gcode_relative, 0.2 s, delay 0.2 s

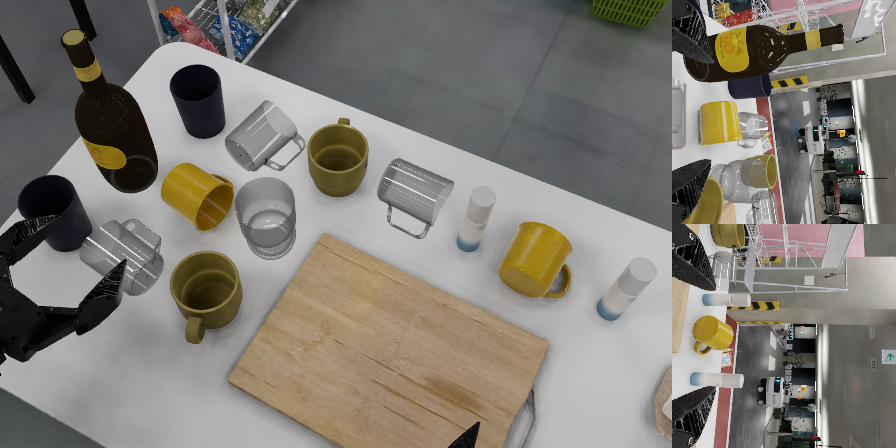R 416 -104 162, 99 16 5, 16 -99 3, 92. L 408 423 125, 99 -7 -15, -9 -99 -13, 92. Camera 183 -15 837, 45 24 -86, 47 -88 0

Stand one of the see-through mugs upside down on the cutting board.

T2 G91 G1 X18.6 Y-22.0 Z-0.5 A3.2 B2.3 C-2.7 S92.4
